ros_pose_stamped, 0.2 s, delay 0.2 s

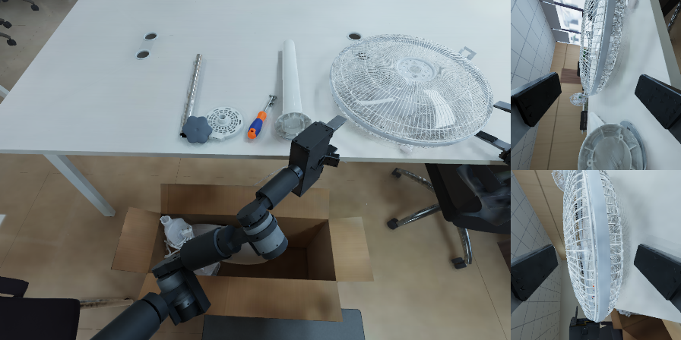R 641 -513 824, 81 54 -24, -20 -14 -97, 86. L 572 -97 837, 74 -66 -14, -19 -1 -98, 85. Camera 179 80 1331, 51 3 -86, 4 -100 -1
right_pose: {position: {x: 0.6408, y: -0.5126, z: 0.8241}, orientation: {x: -0.696, y: 0.371, z: -0.290, w: 0.542}}
right_gripper: {position: 0.0860}
left_pose: {position: {x: 0.5724, y: -0.0967, z: 0.8367}, orientation: {x: -0.354, y: 0.665, z: -0.615, w: 0.231}}
left_gripper: {position: 0.0852}

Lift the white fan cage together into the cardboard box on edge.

right_pose: {position: {x: 0.6512, y: -0.5063, z: 0.8205}, orientation: {x: -0.695, y: 0.373, z: -0.291, w: 0.541}}
left_pose: {position: {x: 0.5724, y: -0.0965, z: 0.8366}, orientation: {x: -0.353, y: 0.666, z: -0.615, w: 0.231}}
left_gripper: {position: 0.0860}
